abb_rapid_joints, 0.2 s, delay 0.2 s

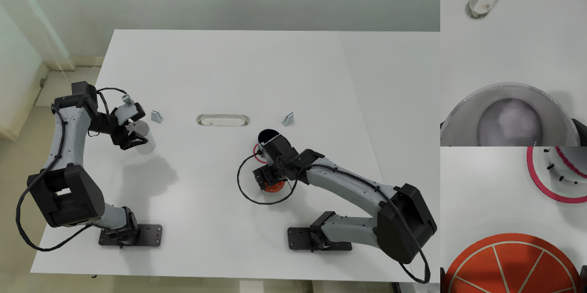R joints 40 70 39 -38 3 11, 205 -151 71, 32 19 -93, 47 -88 -2, 93. L joints 16 82 73 -71 38 72, 289 282 199, 30 -56 -77, -87 -49 2, 80. Camera -165 7 899, 50 2 -87, 2 -100 0
T_ROB_R: MoveAbsJ [39.8,69.7,39.4,-38.1,3.3,11.3], vmax, fine, tool0;
T_ROB_R: g_MoveTo 92.9;
T_ROB_L: MoveAbsJ [15.7,82.1,72.7,-70.7,38.5,72.3], vmax, fine, tool0;
T_ROB_L: g_MoveTo 80.2;

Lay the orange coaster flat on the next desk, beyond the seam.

T_ROB_R: MoveAbsJ [22.8,61.2,35.4,-43.2,1.6,3.4], vmax, fine, tool0;
T_ROB_R: g_MoveTo 89.5;
T_ROB_L: g_MoveTo 73.1;
